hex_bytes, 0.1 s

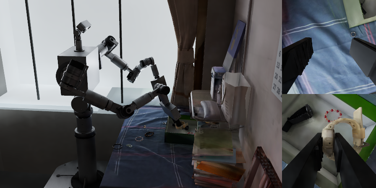R 232 821 1703, 45 87 19, 41 -1 -91, 16. L 166 778 2017, 31 94 -16, -45 -1 -89, 64. Camera 921, 0 34 94, 100 0 0

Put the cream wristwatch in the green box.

7EE8638CC7E97FB822FFF8008008008008008001D6
